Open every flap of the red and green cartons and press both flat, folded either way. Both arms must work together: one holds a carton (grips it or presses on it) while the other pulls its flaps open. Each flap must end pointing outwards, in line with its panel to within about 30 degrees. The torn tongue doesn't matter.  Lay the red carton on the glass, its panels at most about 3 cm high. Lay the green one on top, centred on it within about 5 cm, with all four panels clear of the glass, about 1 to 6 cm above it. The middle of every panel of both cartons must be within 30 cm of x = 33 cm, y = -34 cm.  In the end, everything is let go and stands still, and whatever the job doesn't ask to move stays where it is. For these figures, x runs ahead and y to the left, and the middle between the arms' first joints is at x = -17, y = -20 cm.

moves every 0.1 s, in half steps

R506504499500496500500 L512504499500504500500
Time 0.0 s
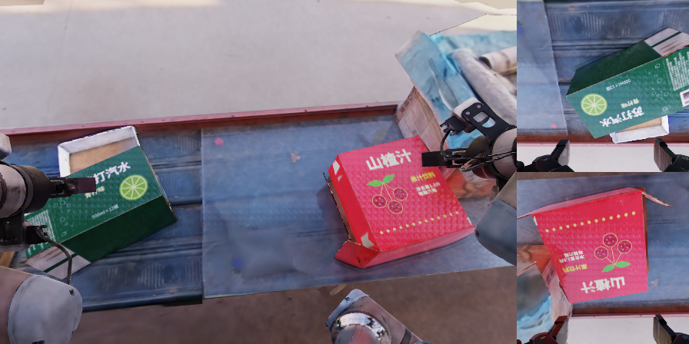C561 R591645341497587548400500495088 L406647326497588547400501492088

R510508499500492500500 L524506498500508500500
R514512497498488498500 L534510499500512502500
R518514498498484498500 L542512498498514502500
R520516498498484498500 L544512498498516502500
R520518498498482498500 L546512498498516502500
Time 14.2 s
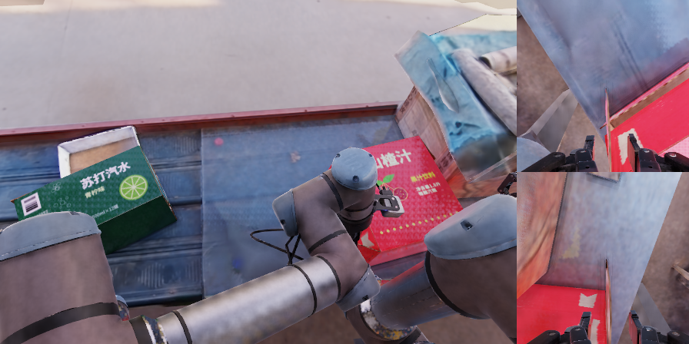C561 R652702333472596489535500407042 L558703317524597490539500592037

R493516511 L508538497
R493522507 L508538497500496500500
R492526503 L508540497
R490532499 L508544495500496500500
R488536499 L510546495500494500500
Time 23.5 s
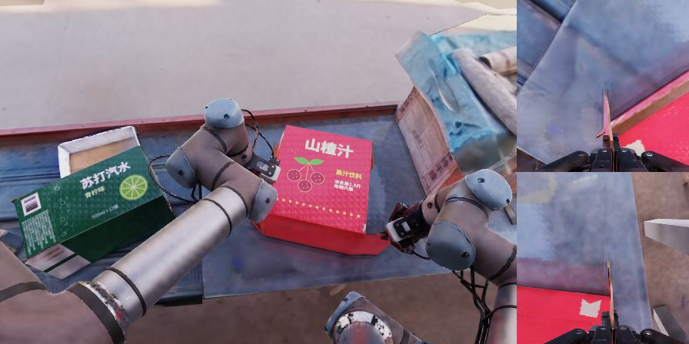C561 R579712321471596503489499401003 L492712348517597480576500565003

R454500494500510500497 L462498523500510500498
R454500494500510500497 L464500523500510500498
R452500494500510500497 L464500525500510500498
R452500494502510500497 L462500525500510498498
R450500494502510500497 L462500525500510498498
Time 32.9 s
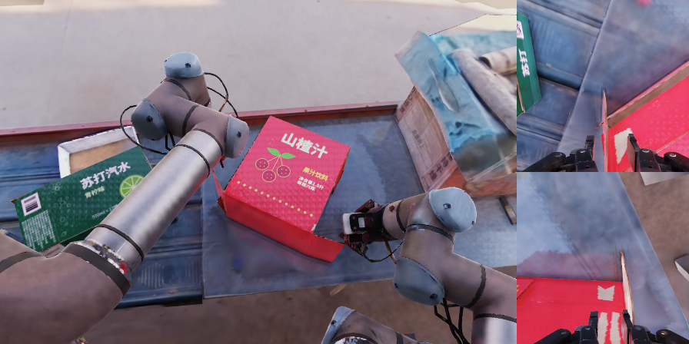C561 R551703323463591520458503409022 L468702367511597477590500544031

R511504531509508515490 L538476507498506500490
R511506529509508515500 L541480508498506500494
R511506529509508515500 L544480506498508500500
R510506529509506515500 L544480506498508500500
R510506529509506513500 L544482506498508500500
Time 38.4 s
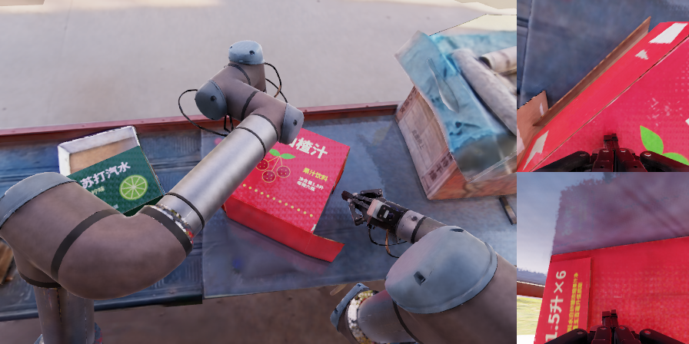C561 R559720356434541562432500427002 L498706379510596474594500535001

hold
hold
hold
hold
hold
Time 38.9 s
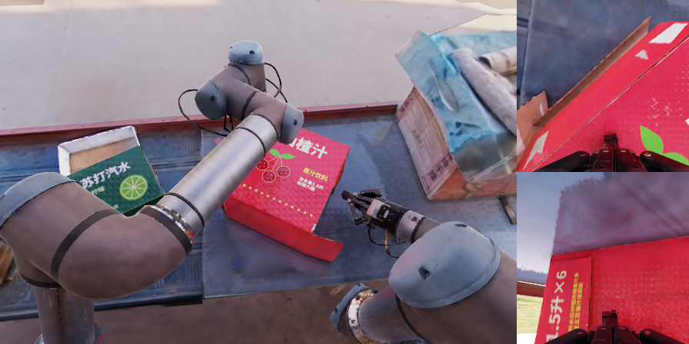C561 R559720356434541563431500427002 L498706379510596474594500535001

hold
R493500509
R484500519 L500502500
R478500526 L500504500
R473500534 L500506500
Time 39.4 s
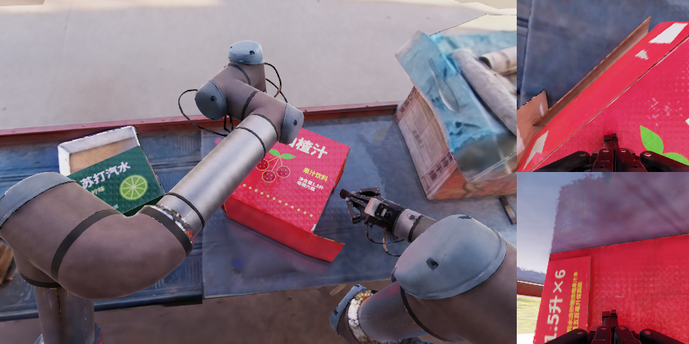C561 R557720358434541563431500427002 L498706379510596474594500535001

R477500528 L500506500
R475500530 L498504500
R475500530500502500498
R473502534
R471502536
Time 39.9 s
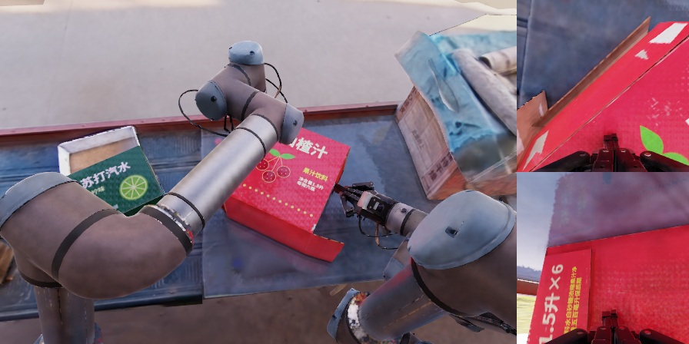C561 R553720362434540563431500428002 L498706379510596474594500535001

R477502530
R482502526
R486500523
R502500524
R514500525
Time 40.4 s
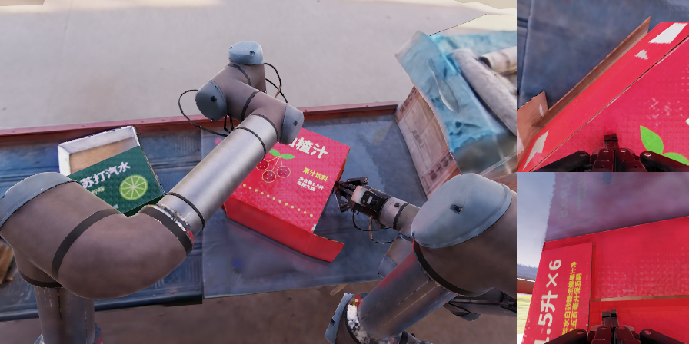C561 R551721366434540563431500428002 L498706379510596474594500535001

R529500517
R538502507
R544500500
R548500498500498498498
R550498498498496498498
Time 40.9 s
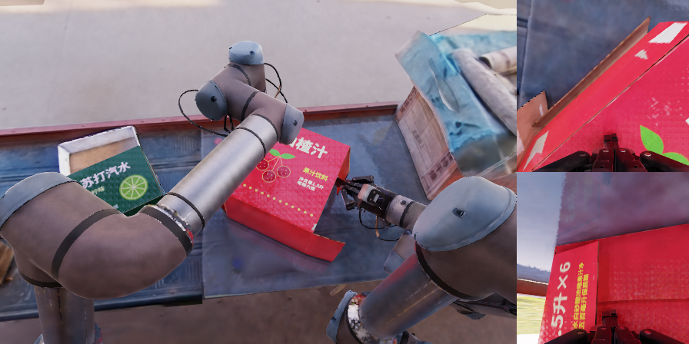C561 R556721367434541563431500428002 L498706379510596474594500535001

R550498500498492496498
R552498503496490496498
R552500503496490496498
R552500503496490496498
R549500508496490496498
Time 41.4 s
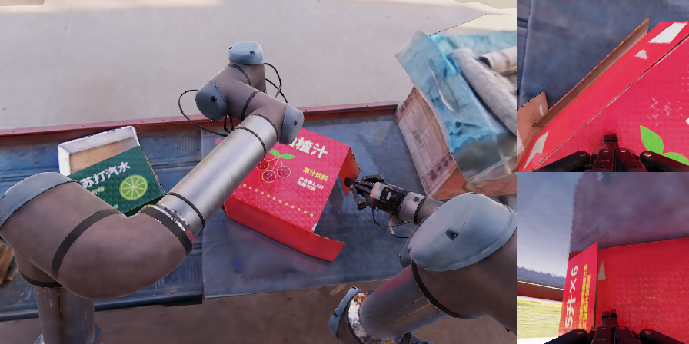C561 R563721367432543559434499425002 L498706379510596474594500535001

R547500514496490496498
R547498518497488494498
R546498520497488494498
R546498522497488494498
R544500522498488496498
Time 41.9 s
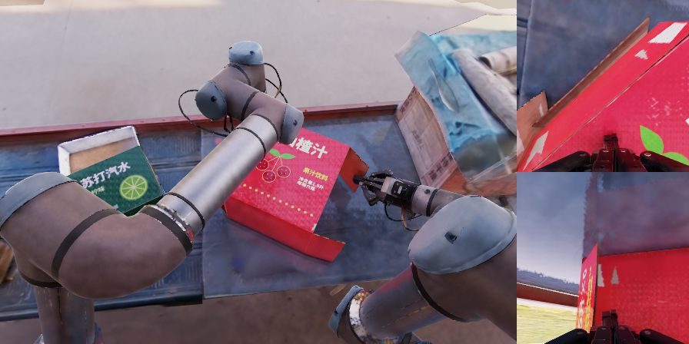C561 R569721370429546554439500421002 L498706379510596474594500535001

R542500528498490496498
R537502531496490496498
R535502535496490496498
R533502537497488494498
R531502539497488494498
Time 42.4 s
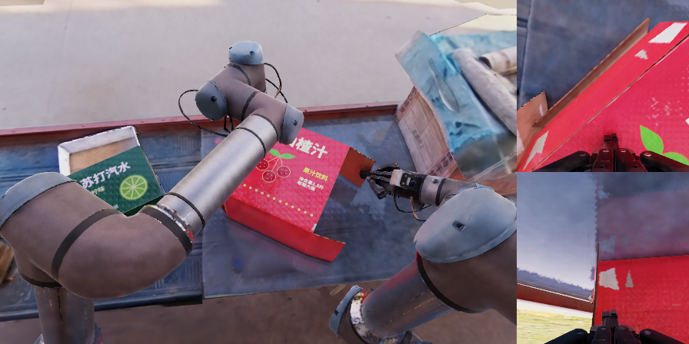C561 R575721375428548550443500418002 L498706379510596474594500535001

R529500537497488494498
R512500521500492498498
R496498504502494502498
R481498488504496504498
R472498479503498506498
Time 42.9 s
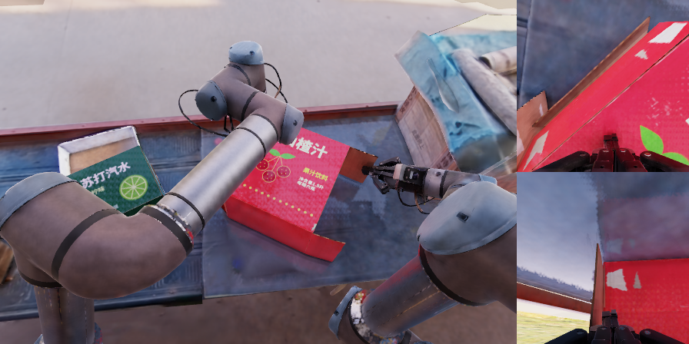C561 R576722377426549547447500415002 L498706379510596474594500535001

R464498473505498508498
R462496471505500508498
R470496475503500506498
R472496475503500506498
R470498473503500506498
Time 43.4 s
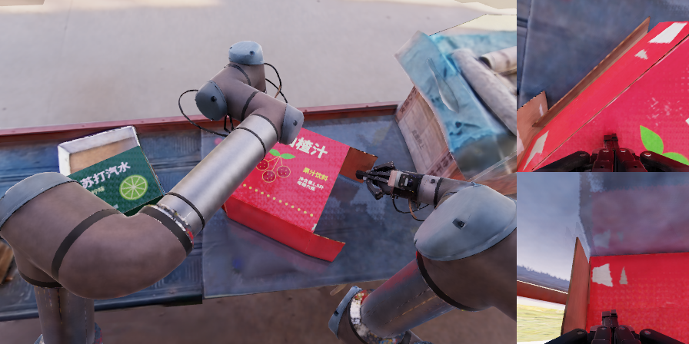C561 R571721373424545547447500415002 L498706379510596474594500535001

R468498471505500507498
R464498471505500508498
R465496469505500508498
R463496469505500508498
R472496475503500506498
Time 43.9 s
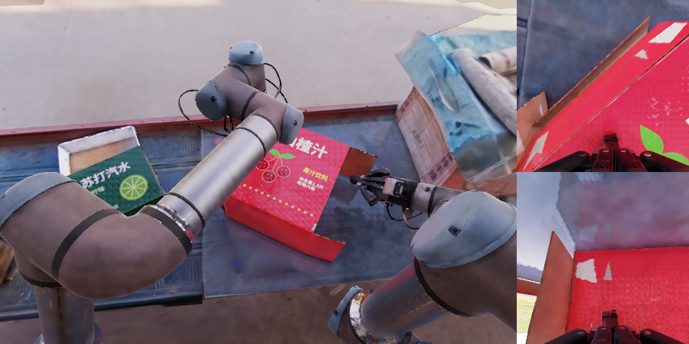C561 R566721369422540548447500415002 L498706379510596474594500535001

R472498475503500506498
R470498475505500507498
R468498473505500507498
R464498471505500507498
R465496469505500508498
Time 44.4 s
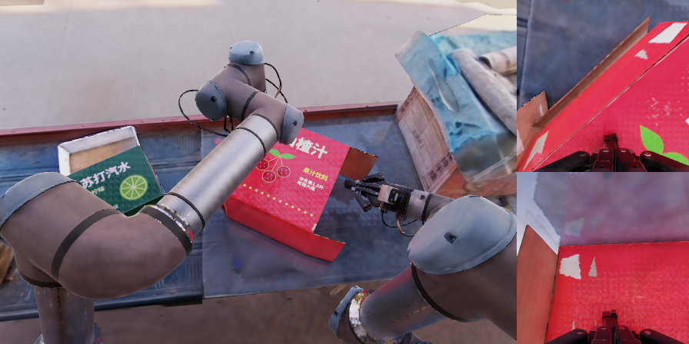C561 R561721365421536549447500415002 L498706379510596474594500535001

R463496469505500508498
R472496475503500506498
R471502489
R470506503
R467510513
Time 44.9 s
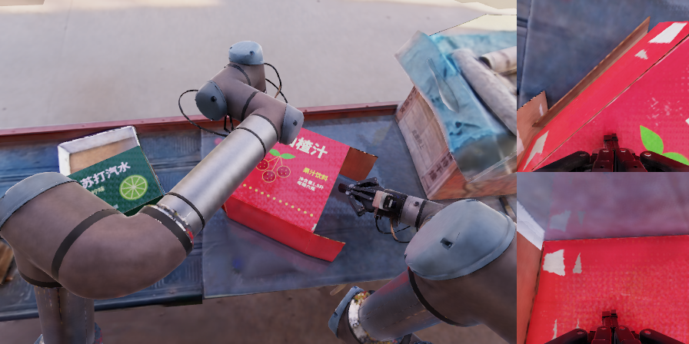C561 R556721362420533550447500415002 L498706379510596474594500535001

R462514519
R462516523
R460516523
R460516525
R468512517
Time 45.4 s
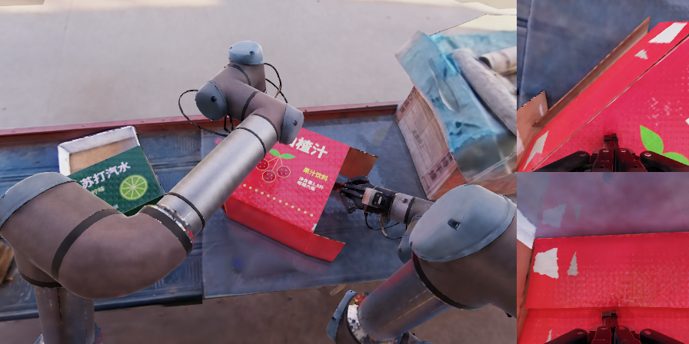C561 R551723366420533550447500415002 L498706379510596474594500535001

R477510514
R483510509
R492516505
R498524502
R510524495
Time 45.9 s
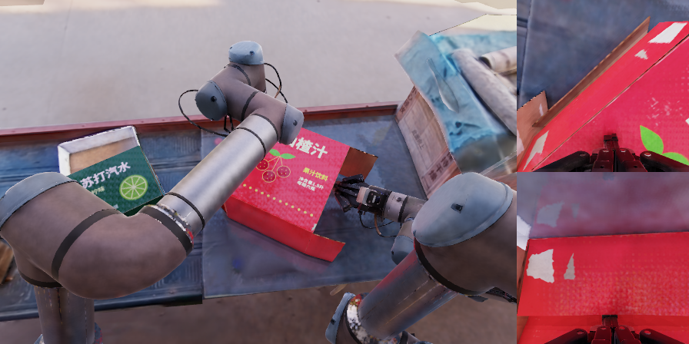C561 R548725367420533550447500415002 L498706379510596474594500535001

R523522488
R529518485498500498498
R534518481496500496498
R536516481497500494498
R538518479495500492498
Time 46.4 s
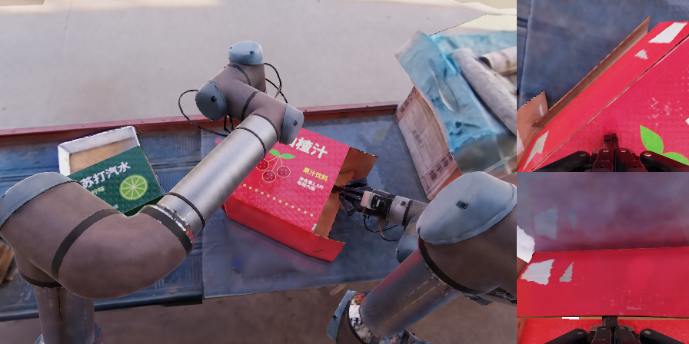C561 R552728365420534550447500415002 L498706379510596474594500535001

R542518480495500492498
R542520480495500492498
R540518481495500492498
R538522483495500492498
R535526485495500490498
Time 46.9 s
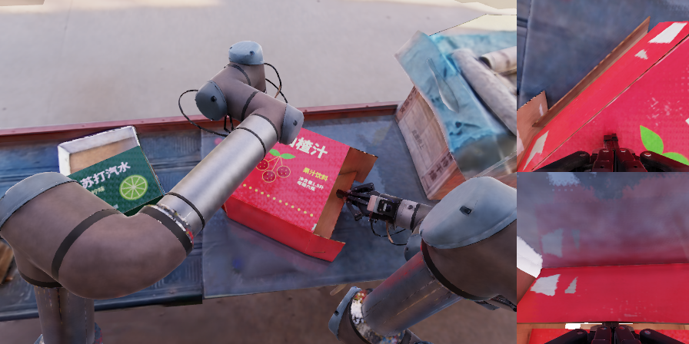C561 R558731362422539549447500415002 L498706379510596474594500535001

R535530485493500489498
R535534485493500487498
R533536485493500487498
R531536487493500487498
R527538488493500487498
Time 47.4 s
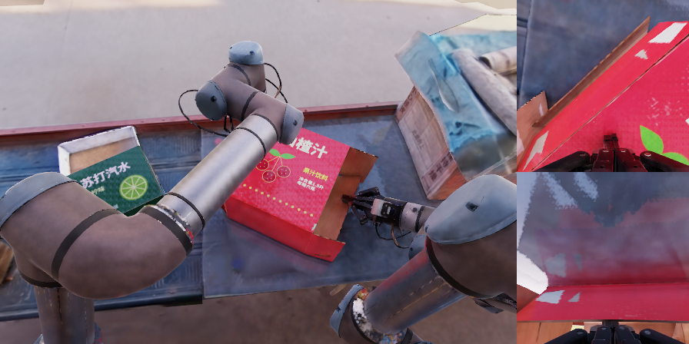C561 R563736360424545547447500415002 L498706379510596474594500535001

R521542490493500487498
R519544492491500487498
R517548491491500485498
R517548491491500485498
R515548493491500485498
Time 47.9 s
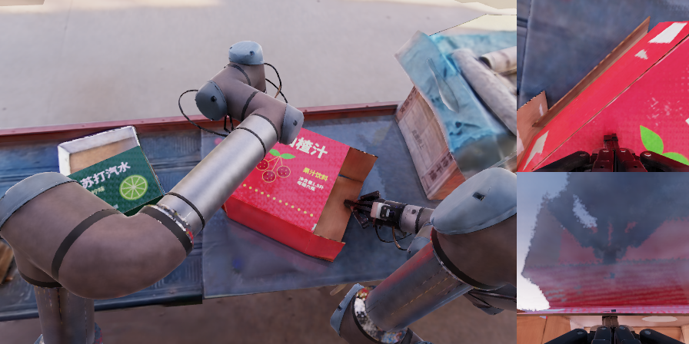C561 R566742359428552545447500415002 L498706379510596474594500535001

R510536495493500489498
R503516494496500496498
R494498495500500502498
R488486495502500504498
R486480495503500506498
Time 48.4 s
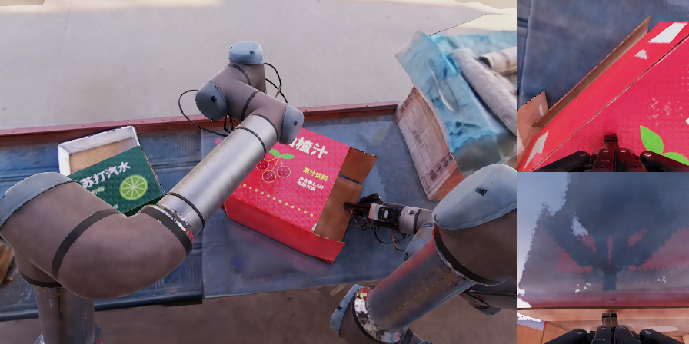C561 R566745358429554544447500415002 L498706379510596474594500535001

R486476495505500508498
R486476495505500508498
R488478495505500507498
R490480497503500506498
R490482497503500506498
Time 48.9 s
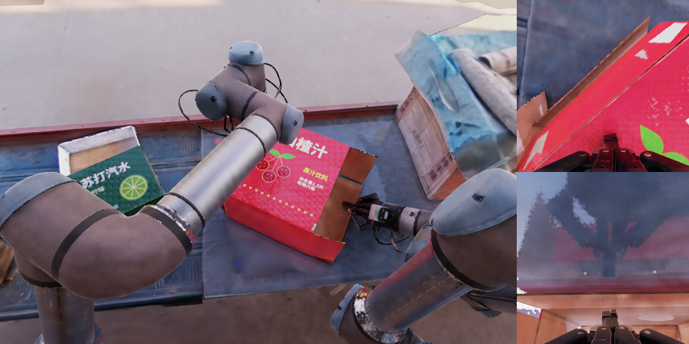C561 R564741357427550546447500415002 L498706379510596474594500535001

R492482497504500504498
R492484497
R494486497504500504498
R494488497
R494488497
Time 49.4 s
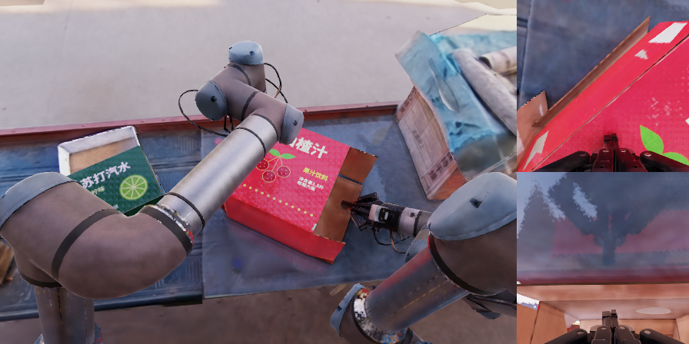C561 R562739357425548546447500415002 L498706379510596474594500535001

R496490498
R496490500502500504498
R496492500
R496492500
R498492500
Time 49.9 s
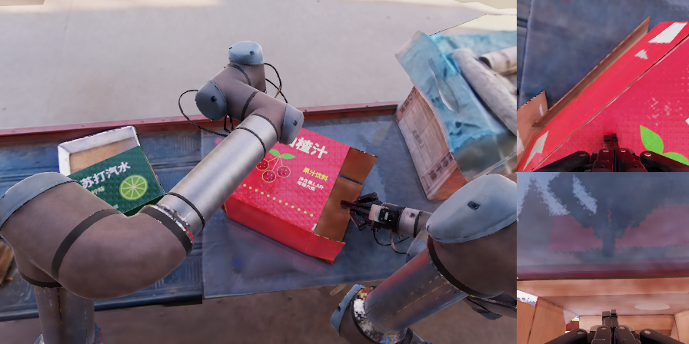C561 R561738356425546547447500415002 L498706379510596474594500535001

R498492500502500502498
R498492498
R496492498
R496492498502500502498
R496492498
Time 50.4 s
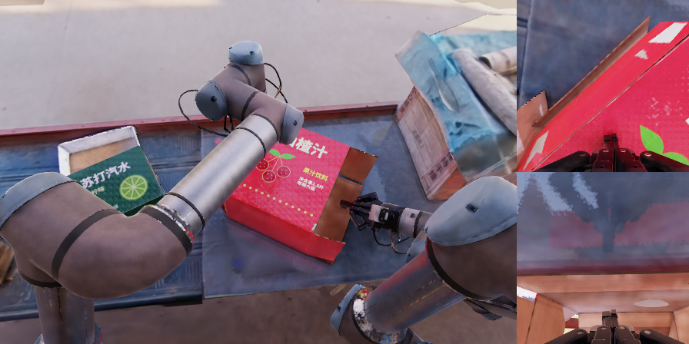C561 R561737356424545547447500415002 L498706379510596474594500535001

R498492500
R498494500
R500496500
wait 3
R490498505504500504498
R479498512505500507498 L498502498
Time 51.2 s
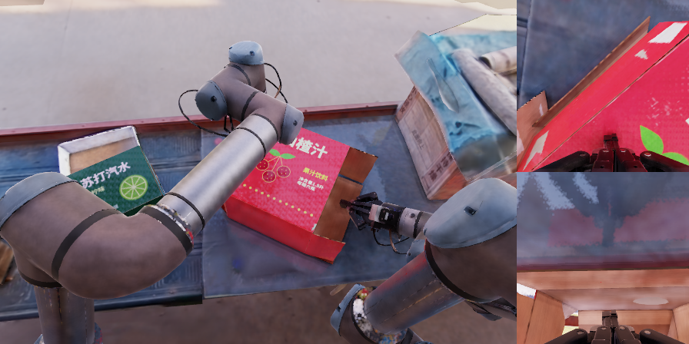C561 R560736356424544547447500415002 L498706379510596474594500535001

R470500517505500508498 L498504498
R462500521507500511498 L498504498
R466502519505498508498 L498504498
R464502521505498510498
R462502521505498510498
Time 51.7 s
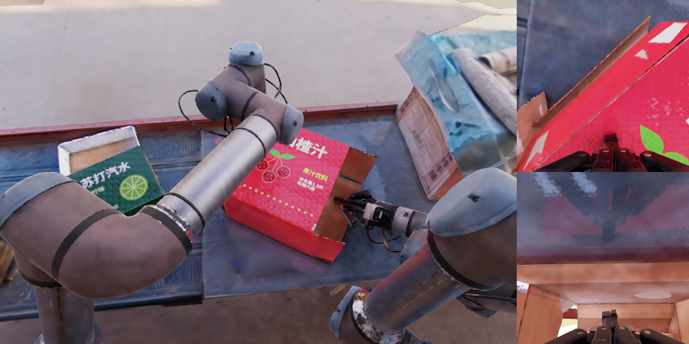C561 R556736359422539548447500415002 L498707379510596474594500535001

R460500525507498511498
R458500524507498511498
R464500521505500508498
R464502521507500511498
R464504523507500511498
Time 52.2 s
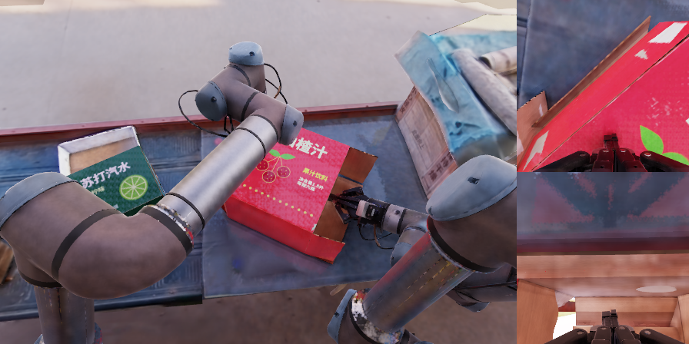C561 R550736362419533549448500415002 L498707379510596474594500535001

R462506523507500513498
R468498519509500513498
R475488516509500513498
R483476511509500513498
R487466507509500513498
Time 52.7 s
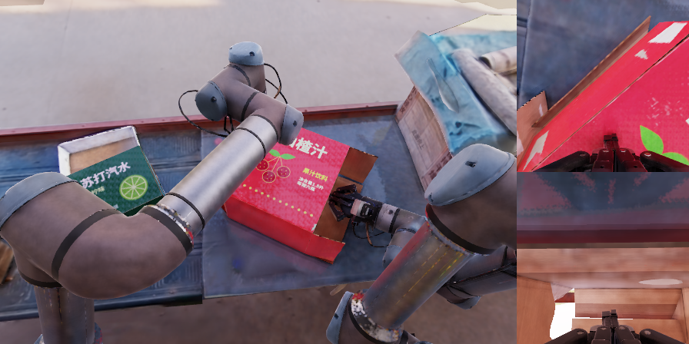C561 R545735365418525551448500415002 L498707379510596474594500535001

R493466505507500511498
R502470500505500508498
R510478497
R523480492
R533484487
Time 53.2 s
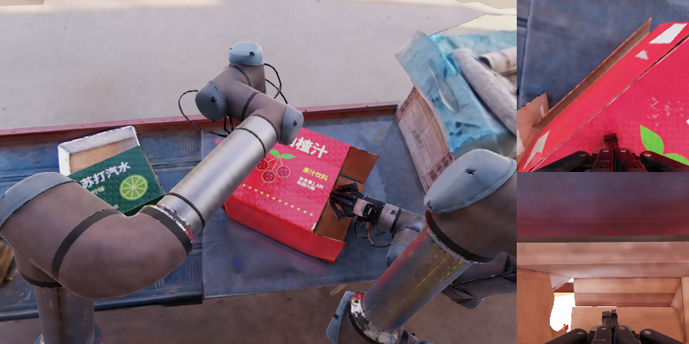C561 R546731364417521551448500415002 L498707379510596474594500535001

R537484485
R542484484500500498498
R542482482498500496498
R544482482497500494498
R542480482497500494498
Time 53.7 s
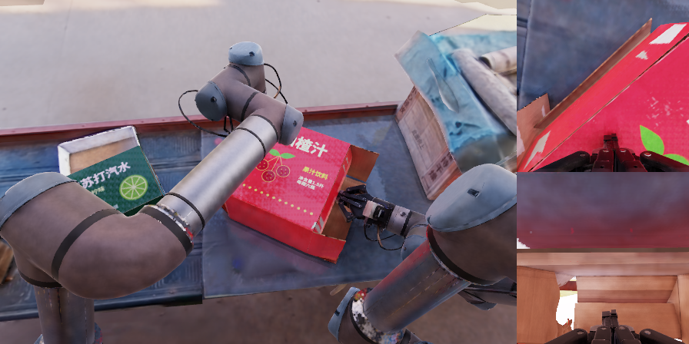C561 R552729362417522551448500415002 L498707379510596474594500535001

R542480482495500492498
R542480482495500490498
R542480482495500490498
R544480482495500488498
R542480482493500489498
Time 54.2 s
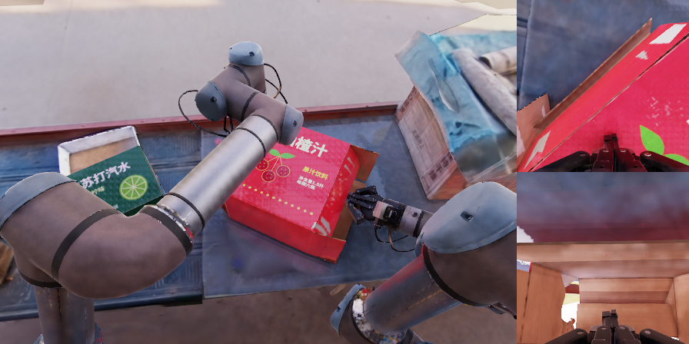C561 R558726359418527550448500415002 L498707379510596474594500535001

R540476483493500487498
R538474483491498485498
R536470483491498485498
R533470485491500485498
R531470487491500485498
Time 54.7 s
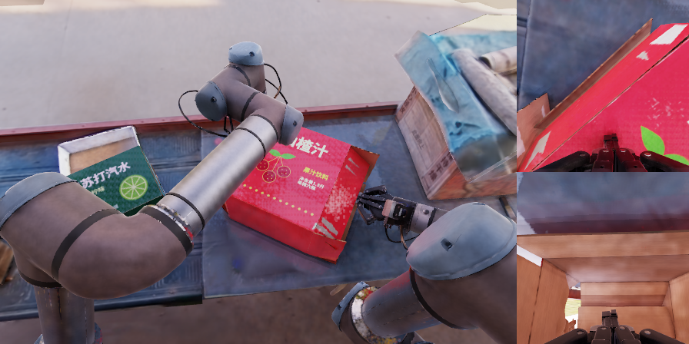C561 R563722356420535549448500415002 L498707379510596474594500535001

R529472489491500487498
R523472490493500487498
R519474492493500489498
R514474495495500492498
R512476497497500494498
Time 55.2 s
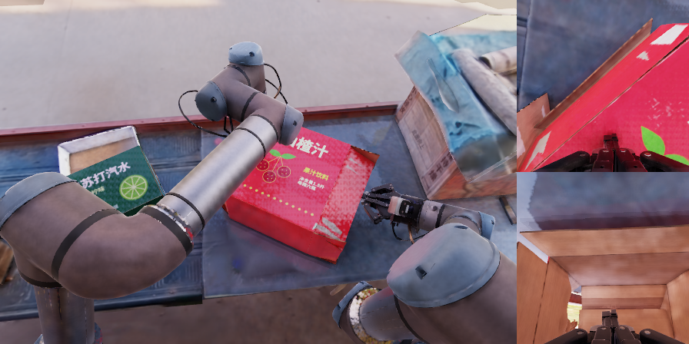C561 R566718355422542547448500415002 L498707379510596474594500535001

R510476497497500494498
R508478499497500494498
R506480499497500494498
R506482499
R506484499
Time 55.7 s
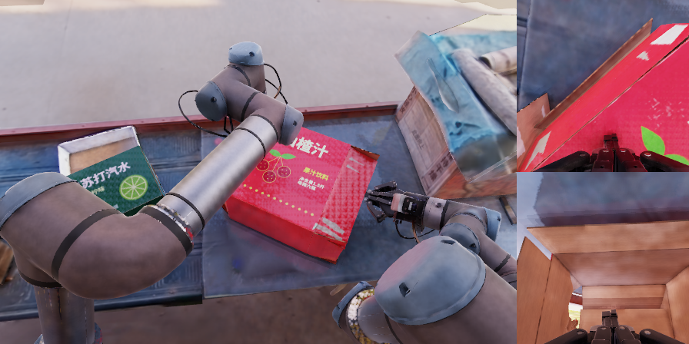C561 R567715354424544547448500415002 L498707379510596474594500535001

R504486498
R504488498498500496498
R504488498
R506490501
R504490500
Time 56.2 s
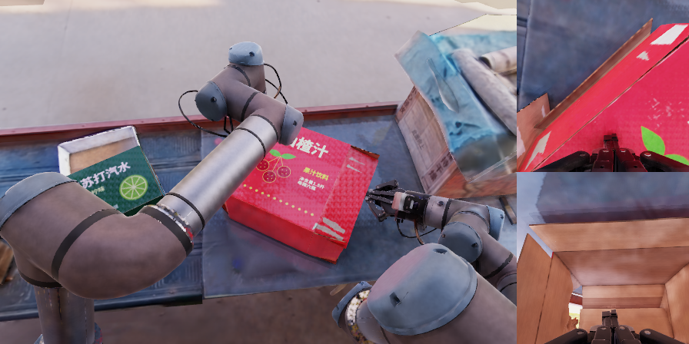C561 R568713354424546546448500415002 L498707379510596474594500535001

R504490500
R504490500498500498498
R504492500
R504492500
R504492500498500498498
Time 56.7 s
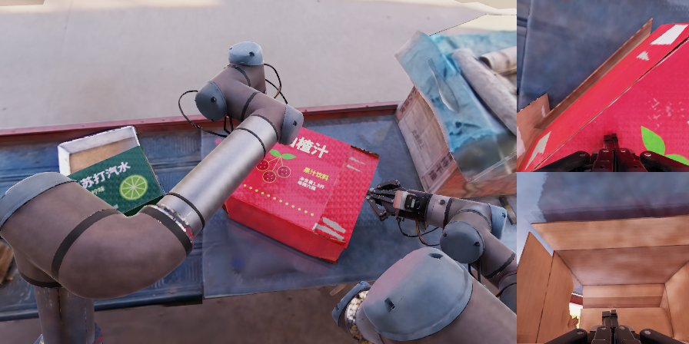C561 R568712354425547546448500415002 L498707379510596474594500535001

R504492500
R504492498498500496498
R504492498
R504492500
R504494500
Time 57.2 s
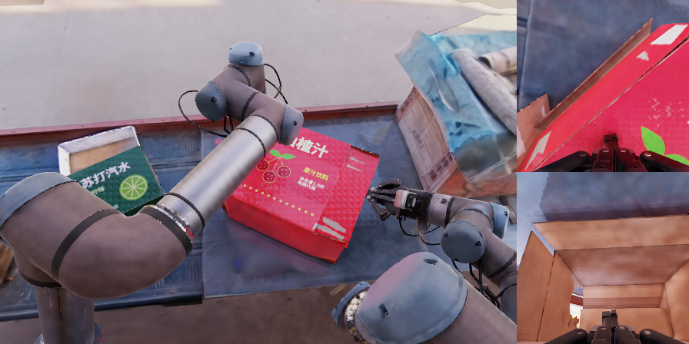C561 R568711354425548546448500415002 L498707379510596474594500535001

R502496500
hold
hold
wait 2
R505502492496500496514 L492490499500500500514
R509506485495500492505 L486480501500498500511
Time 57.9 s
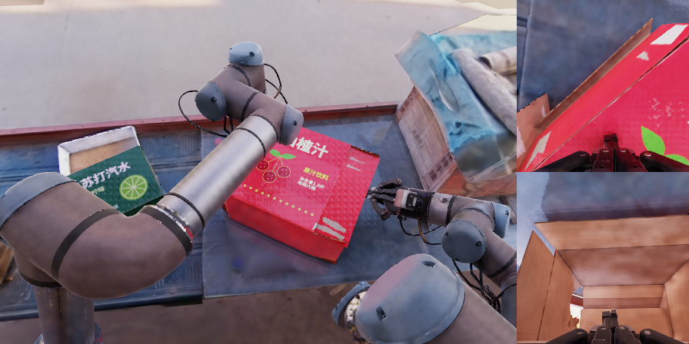C561 R569710353426549546448500415002 L498707379510596474594500535001

R512510479491500487505 L478470500500498500511
R514512473489500485500 L474462502500498500511
R517516471489500483491 L472456504
R515516467489500483500 L472454504
R515516469489500483500 L472454504
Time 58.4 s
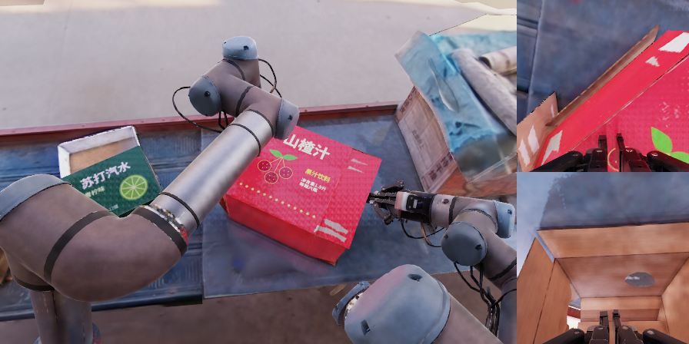C561 R571712350430557543448500415006 L495702379510596474593501536012

R509514467491498485512 L468464497502500500511
R503512466491496487513 L465474491502498500511
R499510464493496489513 L459484486502498500511
R495508461493494489512 L455492482500498500511
R494508459493494489500 L456494480
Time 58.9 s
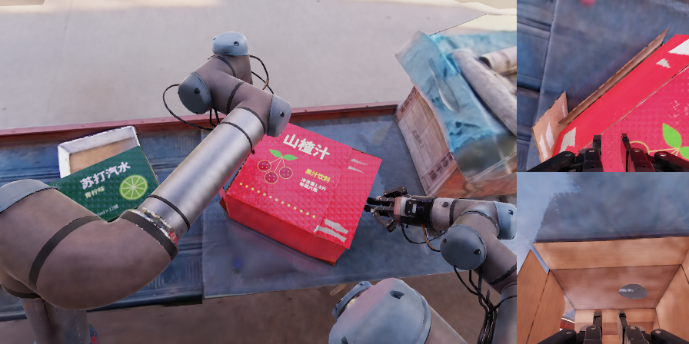C561 R571713345433563539450500414019 L489699378510596474593501537023

R492506459493494489500 L454496480500496500500
R492506459493494491500 L454496478
R491506461495494492500 L456496480
R488506459495492492517 L456496478502496500511
R484504458495490493517 L456498478502498500511
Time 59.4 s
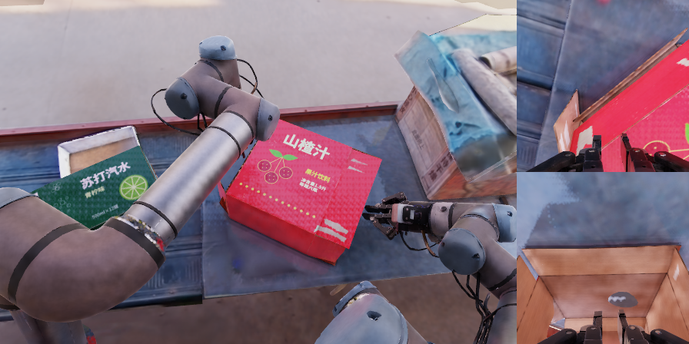C561 R570714339435568535453500412019 L483699374510596474592501538023

R480504456495488493517 L456498478502498500511
R478502454495488493516 L454498478502498500511
R476502454497488494500 L454498478
R476502454497488494500 L454498478500496500500
R476502454497488494500 L454498478
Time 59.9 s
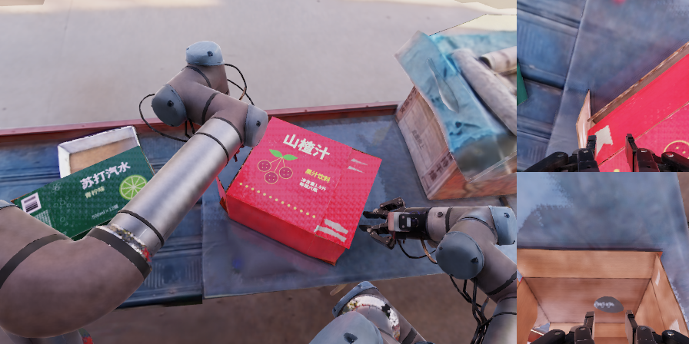C561 R567714332436571529458500409035 L476700371510596474592501539034

R476502454497488494500 L454498478
R481502464496490496500 L465498485
R481502464496490496509 L471502487
R481502464496492498509 L477504490
R481502464496492498509 L481506492
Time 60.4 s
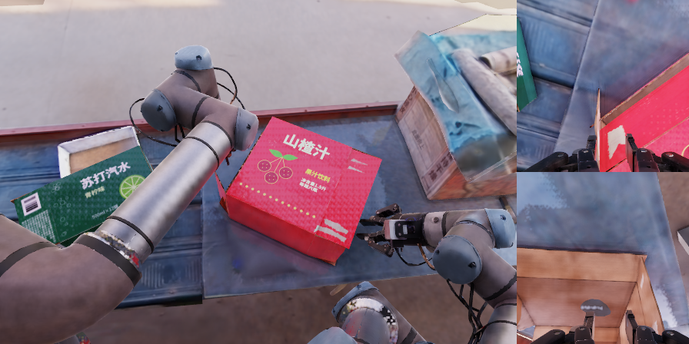C561 R565713327437573525463499407040 L471700368510596474592501540034

R481504464496492498508 L483508492502498500500
R481504466498494498500 L484508495
R483504468498494498500 L486508495
R485504471498494498500 L488506495
R486502473 L488506495
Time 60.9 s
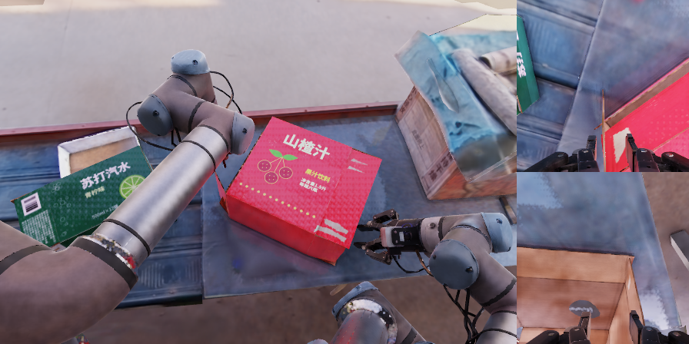C561 R562714322437575521466499406044 L469702367510596475591501541034

R488502475 L488504495
R490502479498496498500 L490504497
R490504481 L492500497
R491504483 L496500500
R491504485
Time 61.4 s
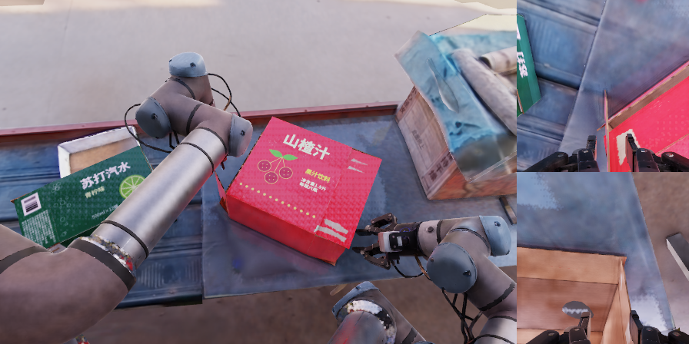C561 R561714319438576520468498405044 L468703367510596475591501541034

R491504485
R493504487 L498496500
R493504487 L498496500
R493504489 L498496500
R495504490
